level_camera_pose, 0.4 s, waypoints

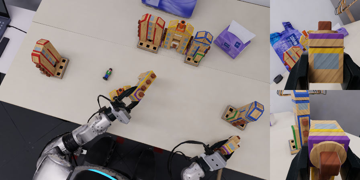R 334 762 22, 84 1 55, 55 0 -84, 31. L 10 692 201, 78 -18 60, 59 56 -59, 31. Camera 857, 0 96 29, 100 0 0
R583691256584501555555500416031 L502673300578482560559556441031

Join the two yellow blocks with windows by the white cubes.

R584685256584501555555500416000 L503673300578482560559556441000
